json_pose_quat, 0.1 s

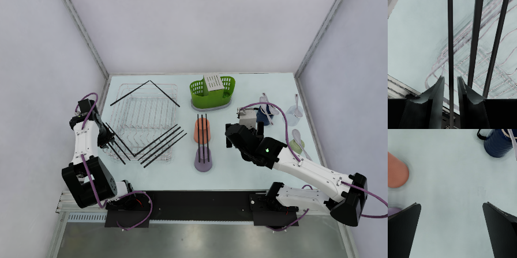R 230 -167 191, 84 -4 -54, 2 -99 10, 86. L 225 409 123, 23 23 -95, 69 -72 0, 17. Camera -188 7 960, 50 3 -86, 1 -100 -2
{"right": {"position": [0.230, -0.167, 0.191], "rotation": [0.040, 0.878, 0.032, 0.476], "gripper": 0.086}, "left": {"position": [0.225, 0.409, 0.123], "rotation": [0.063, -0.915, -0.367, -0.153], "gripper": 0.017}}

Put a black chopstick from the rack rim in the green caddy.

{"left": {"position": [0.226, 0.409, 0.121], "rotation": [0.065, -0.916, -0.366, -0.152], "gripper": 0.016}}
